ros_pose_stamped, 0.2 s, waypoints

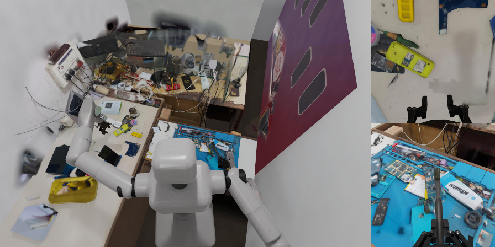R 214 -259 70, 79 25 -56, 28 -96 -4, 12. L 468 492 104, 0 0 -100, -94 35 0, 35. Camera -193 -19 1330, 48 -2 -88, -6 -100 -1
right_pose: {position: {x: 0.2135, y: -0.2590, z: 0.0701}, orientation: {x: -0.876, y: -0.115, z: -0.460, w: 0.084}}
right_gripper: {position: 0.0116}
left_pose: {position: {x: 0.4679, y: 0.4924, z: 0.1036}, orientation: {x: -0.572, y: 0.820, z: 0.000, w: 0.001}}
left_gripper: {position: 0.0353}

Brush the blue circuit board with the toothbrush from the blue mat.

right_pose: {position: {x: 0.1896, y: -0.2843, z: 0.0444}, orientation: {x: -0.879, y: -0.121, z: -0.457, w: 0.064}}
right_gripper: {position: 0.0000}
left_pose: {position: {x: 0.4680, y: 0.4924, z: 0.1037}, orientation: {x: -0.572, y: 0.820, z: 0.000, w: 0.001}}
left_gripper: {position: 0.0363}
